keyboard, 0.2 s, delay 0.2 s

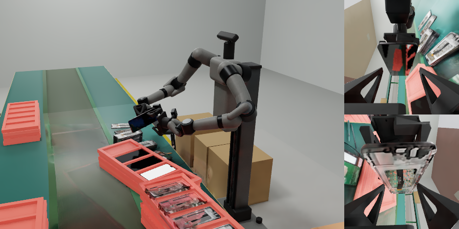R -158 642 1676, 8 13 -99, -27 -95 -14, 76. L -108 638 1651, -77 12 62, 27 95 15, 88. Camera 860, 0 34 94, 100 0 0

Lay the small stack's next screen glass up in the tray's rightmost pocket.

R> r1 s1 x16 L> a8 r4 w8 z2
